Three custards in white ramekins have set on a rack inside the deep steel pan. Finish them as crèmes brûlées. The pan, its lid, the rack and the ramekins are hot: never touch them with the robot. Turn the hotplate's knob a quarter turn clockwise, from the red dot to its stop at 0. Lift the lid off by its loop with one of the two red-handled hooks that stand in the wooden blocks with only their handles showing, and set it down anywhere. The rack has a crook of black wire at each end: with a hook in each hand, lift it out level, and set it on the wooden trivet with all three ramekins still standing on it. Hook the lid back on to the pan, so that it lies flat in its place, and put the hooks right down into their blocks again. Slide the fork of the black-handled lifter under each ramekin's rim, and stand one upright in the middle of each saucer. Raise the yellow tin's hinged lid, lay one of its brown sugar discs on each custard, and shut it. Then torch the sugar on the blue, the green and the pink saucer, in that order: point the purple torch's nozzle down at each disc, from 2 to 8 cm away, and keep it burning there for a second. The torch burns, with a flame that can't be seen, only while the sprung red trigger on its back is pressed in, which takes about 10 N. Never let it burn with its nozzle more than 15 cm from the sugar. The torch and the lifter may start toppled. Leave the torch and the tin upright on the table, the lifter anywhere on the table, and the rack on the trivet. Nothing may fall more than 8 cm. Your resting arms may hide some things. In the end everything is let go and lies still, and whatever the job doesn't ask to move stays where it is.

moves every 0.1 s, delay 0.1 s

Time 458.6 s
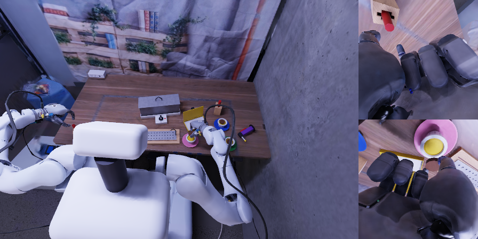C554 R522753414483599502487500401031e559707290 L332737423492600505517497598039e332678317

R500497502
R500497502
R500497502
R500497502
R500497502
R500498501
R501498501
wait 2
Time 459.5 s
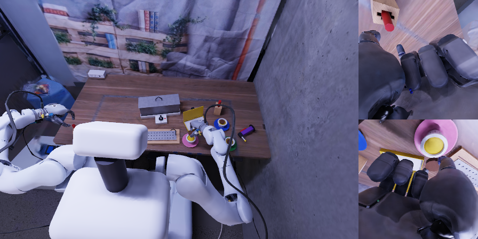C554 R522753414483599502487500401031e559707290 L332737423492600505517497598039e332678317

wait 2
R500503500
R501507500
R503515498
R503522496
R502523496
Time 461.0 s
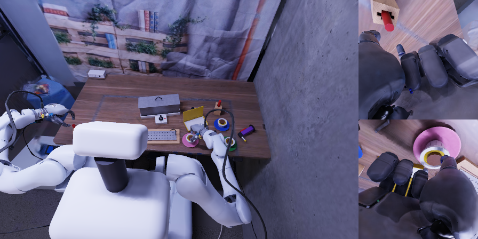C554 R523762414483599502487500401041e558707289 L332737423492600505517497598039e332678317

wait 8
R500494501
R500488501
R501472510501505500500
R502460517502509500500
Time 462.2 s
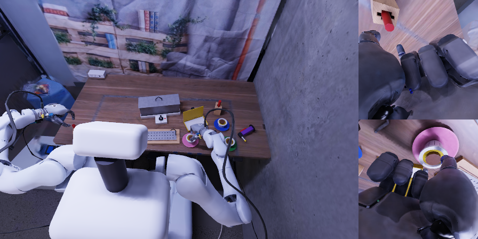C554 R523760413483599501486498401041e558708290 L332737423492600505517497598039e332678317

R499454528503515500500
R499456536503520499500
R493467543503523500500
R490478548504525501500
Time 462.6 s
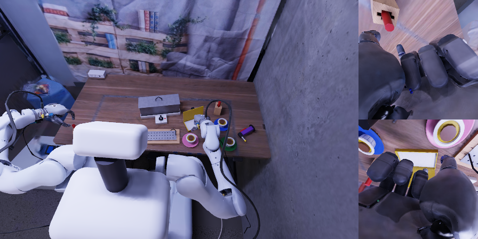C554 R527746424487599506461500408041e554712300 L332737423492600505517497598039e332678317

R487489550503526501495
R486496552502527501495e467513579
R486498554502527501500e456507580
R487498555502527500500
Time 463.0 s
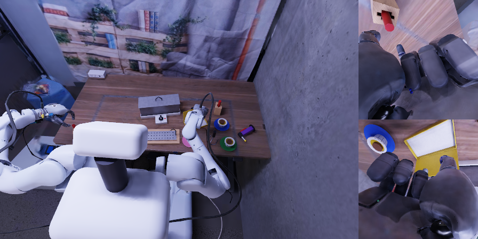C554 R527743443492599514427504432039e542719326 L332737423492600505517497598039e332678317

R489499552502526500500
R490501548501526501500e410489555
R495502534500519502500
R496500522500512502500
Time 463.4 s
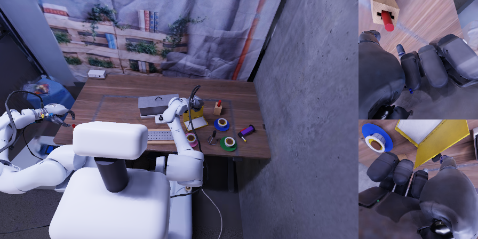C554 R525742462499598518408507462039e514719348 L332737423492600505517497598039e332678317

R502499510500506500500e478492511
R501499504e486497502
hold
R502502498
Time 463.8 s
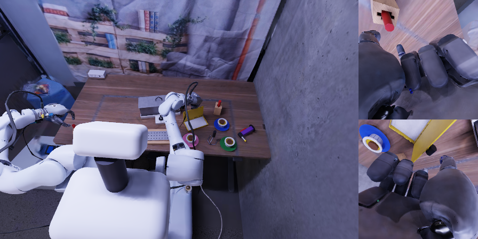C554 R524742466500598519405506468038e505716355 L332737423492600505517497598039e332678317

hold
hold
hold
hold
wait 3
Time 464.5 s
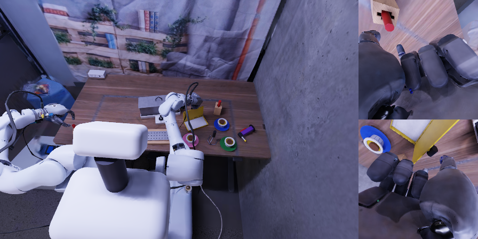C554 R525742466500598518405506469038e505716354 L332737423492600505517497598039e332678317

hold
R501504500
R501508500
R502516499e488503492
R503523499e486504490
R501527498
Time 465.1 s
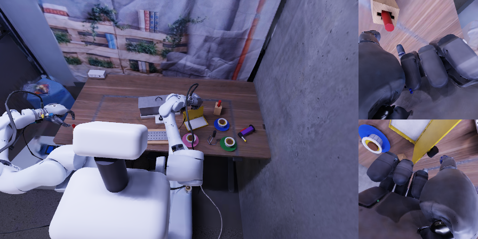C554 R525745466501598520405507469038e503716353 L332737423492600505517497598039e332678317

R502524499
R501515501
R500510500
R500505500500500500475
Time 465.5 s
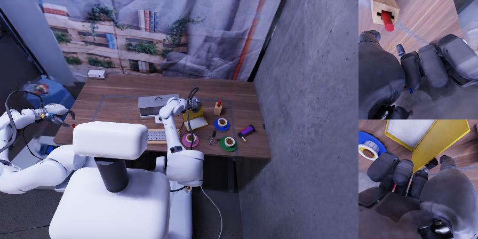C554 R525753466500598519405506469038e501717351 L332737423492600505517497598039e332678317

R500503500500500500475
R500502500500500500492
hold
hold
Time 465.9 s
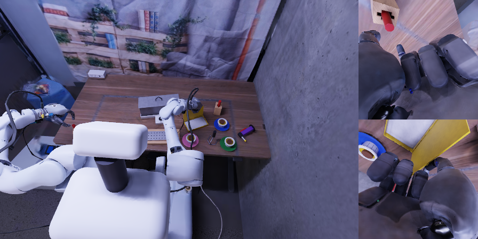C554 R525753466500598519405506469019e501717351 L332737423492600505517497598039e332678317

hold
R501501499500500500506
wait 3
R502500495
R503499491
R507500482
R509500475
R511504471
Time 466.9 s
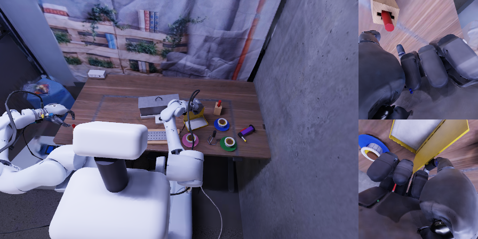C554 R527753462500598519405506469019e503720347 L332737423492600505517497598039e332678317

R511508470
R511514470e500512469
R511518471e498510469
R509523474
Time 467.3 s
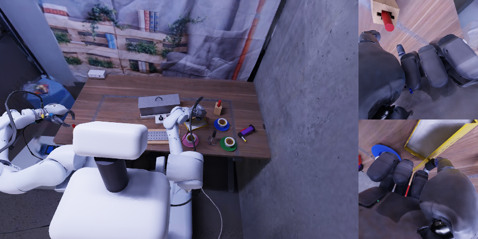C554 R532756451500598519405507469019e505724336 L332737423492600505517497598039e332678317

R508526477
R506527482
R505527485
R503520490
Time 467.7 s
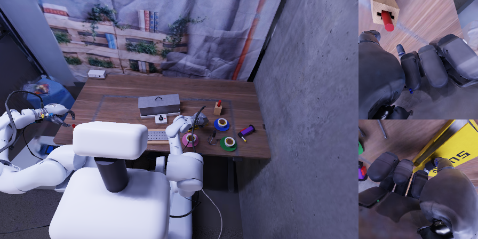C554 R535765443500598519405506468019e506727326 L332737423492600505517497598039e332678317

R502515494
R501507498499501500518
R501503499499501500518
R500501500500500500510
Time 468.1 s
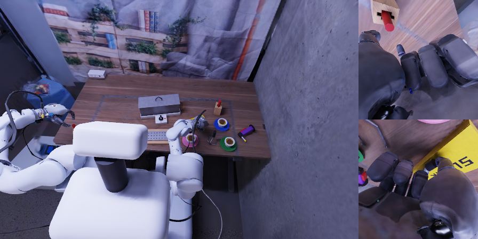C554 R535770441500598518405506469026e506728324 L332737423492600505517497598039e332678317

R500499502
hold
hold
hold
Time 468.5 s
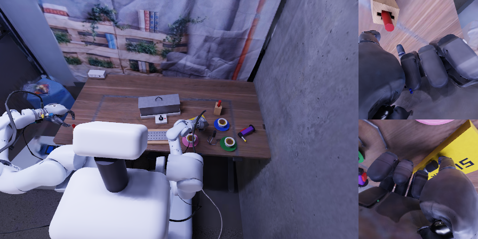C554 R536771441500598519405506469031e506728324 L332737423492600505517497598039e332678317

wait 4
R500493499
R501486498
R510470497501503500500
R518459495501504501500
R531448498502507501509
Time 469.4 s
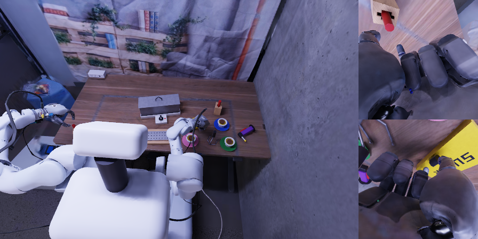C554 R537764439500598518405505470031e507727324 L332737423492600505517497598039e332678317

R540443498503509500509e492496517
R546451499504512500511e486495520
R548464497504514502507
R554481496504517502508
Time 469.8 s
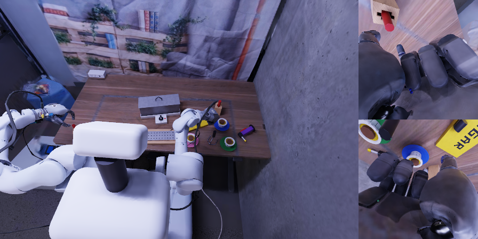C554 R552745438502598520402506483043e505726330 L332737423492600505517497598039e332678317

R559489496504519501506e494491527
R560498495504520501508e493489529
R559500495504520502506
R558501495504521502508
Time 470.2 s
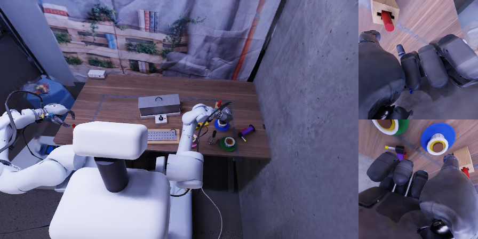C554 R575741436507597525400505508052e505723340 L332737423492600505517497598039e332678317

R556500496504521502506
R547503497504521502505
R539506497504522502500
R528511499504523502500e501471542
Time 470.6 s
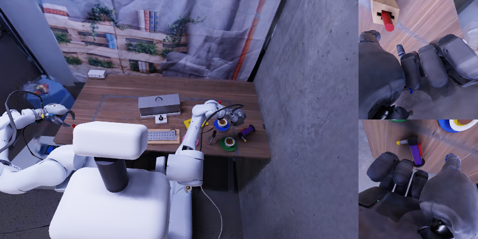C554 R595743433513595527407502537059e509716353 L332737423492600505517497598039e332678317

R523512499504524502500e502466544
R517514500505524503500
R519513500505524503500
R518512499505524503500e502446545
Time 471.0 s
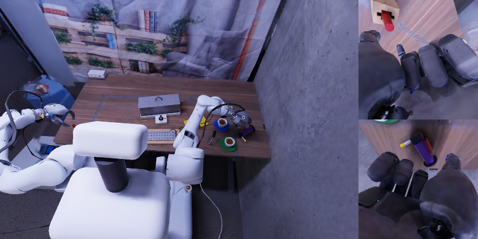C554 R605748432521594528423498564060e510704369 L332737423492600505517497598039e332678317

R518514498505526504500e512440543
R513513499504522504500e516447534
R507511500504518504500e518455526
R500507502503510504500e511472515
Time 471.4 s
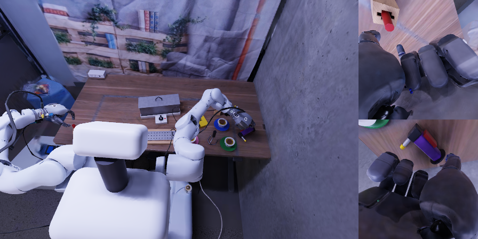C554 R612752431527593526442494582060e512689380 L332737423492600505517497598039e332678317

R496504502502503503500
R497502501
hold
hold
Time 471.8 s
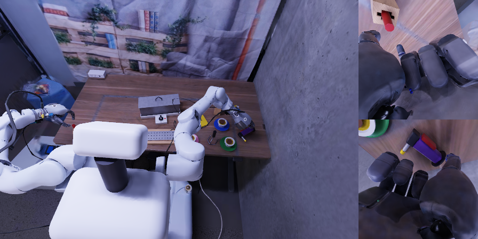C554 R612753432526593527447490584060e514683383 L332737423492600505517497598039e332678317

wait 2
R501505498
R502509497
R503521493
R504530490
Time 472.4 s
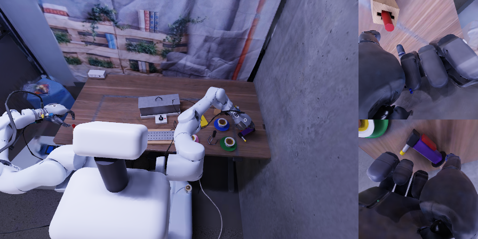C554 R613755431526593527447490584060e515684383 L332737423492600505517497598039e332678317

R504535490499500500500
R505534492
R505530497
R505527501
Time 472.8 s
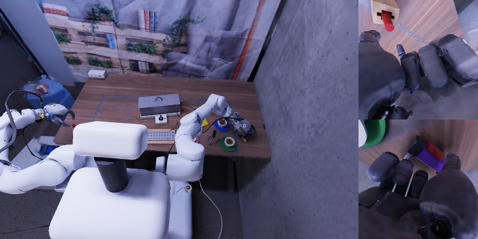C554 R615767429527592527447491584060e518687381 L332737423492600505517497598039e332678317

R503519503
R502511503
R501504502500500500476
R500502501500500500476
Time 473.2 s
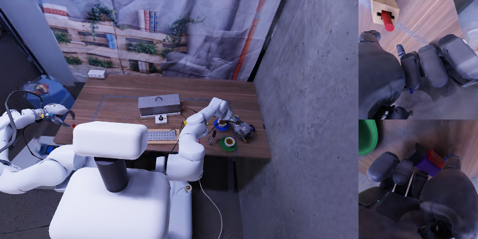C554 R616773429527593526447491585054e524687380 L332737423492600505517497598039e332678317

R499501502500500500491
hold
hold
hold
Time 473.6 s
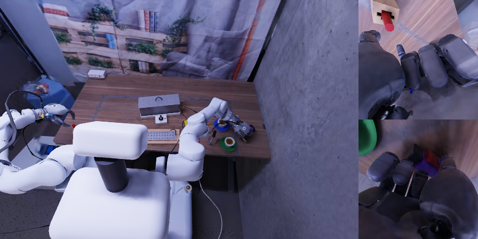C554 R616774429527593526447492585037e525686380 L332737423492600505517497598039e332678317

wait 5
R500497500
R500493500
R499482500501499499500
R501472501503498497500
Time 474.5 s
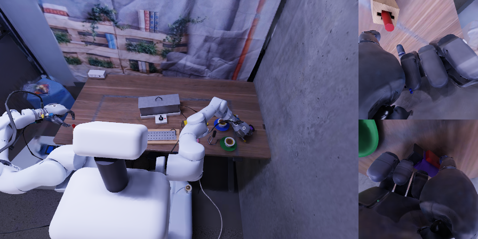C554 R615773430525593527447490584037e523687380 L332737423492600505517497598039e332678317

R501467502509495494500
R499467502515492492500
R495468500518491491500
R495469499519490490500
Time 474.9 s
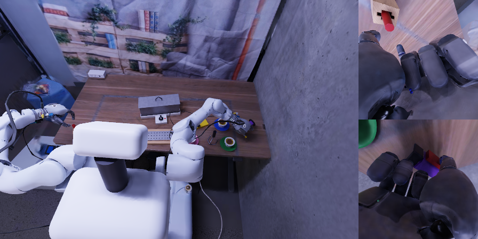C554 R613762433527586544439480577037e507697374 L332737423492600505517497598039e332678317

R495470500520489489500e475549445
R494472500520489489500e486548439
R492477500518489489500
R491482501518489490500
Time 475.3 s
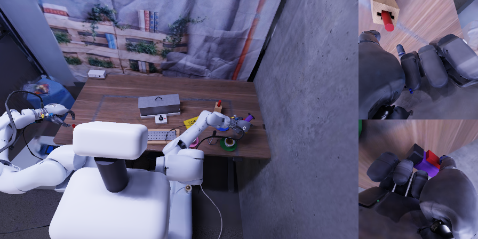C554 R610751436527565571426467559037e496713356 L332737423492600505517497598039e332678317

R489490503518490497500e498523456
R489495502516492503500
R490492504515494509500
R490491506515495515500e510507490
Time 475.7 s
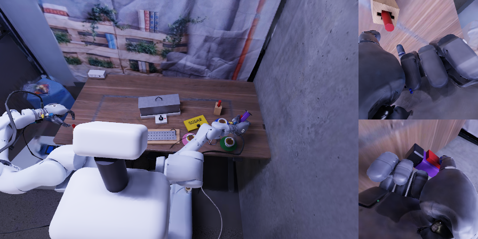C554 R605748439516544588420454538037e495721341 L332737423492600505517497598039e332678317

R492491505514495518500e516507492
R493489505513494517500
R492489506514495517500
R493490506514496518500
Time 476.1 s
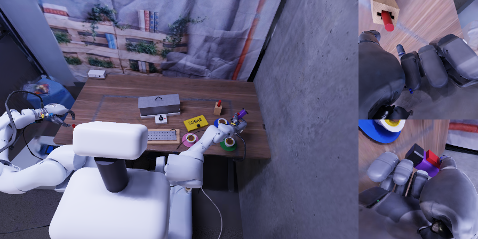C554 R599747443498527596433428519037e499722340 L332737423492600505517497598039e332678317

R494490507512495519500e522503501
R494490508511493519500e529504501
R496491505506491518500
R494494506503490520500
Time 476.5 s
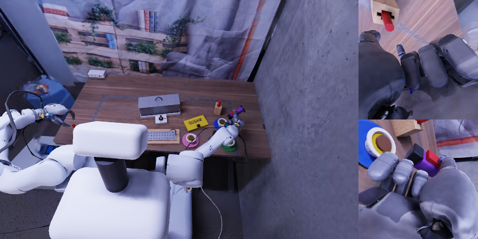C554 R594744447483508598455410500037e507722341 L332737423492600505517497598039e332678317

R493489510502489520500
R493489511502488520500
R494491510502488520500
R496500503497488520500e583487464
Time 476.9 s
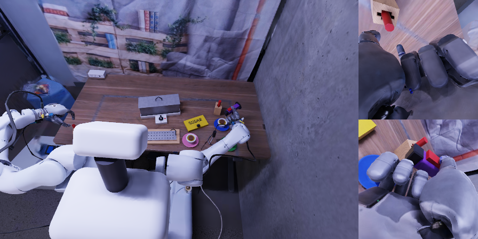C554 R589740452467495594482402488037e524720344 L332737423492600505517497598039e332678317

R495504499495489518500e571484472
R494502499496490516500e558482481
R500504496497494510500e536487488
R504508495497499502500
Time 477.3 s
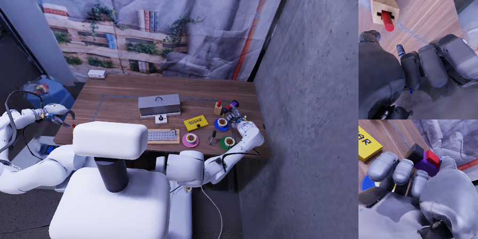C554 R587738454458488590502401488037e543717337 L332737423492600505517497598039e332678317

R499505498
R498501500
hold
hold
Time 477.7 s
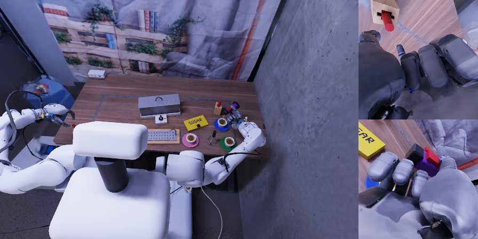C554 R587740453457489590503401490037e545716336 L332737423492600505517497598039e332678317

R499499500500499500462
R499499500500499500462
R500500500499500500471
R499500500500500500471
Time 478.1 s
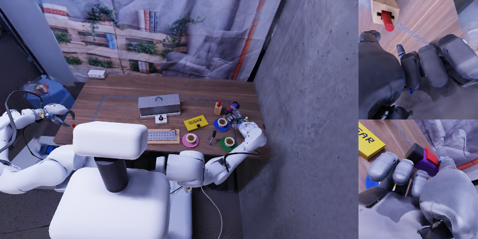C554 R588740453457490590503401490032e546716336 L332737423492600505517497598039e332678317

R499499501500500500471
hold
hold
hold
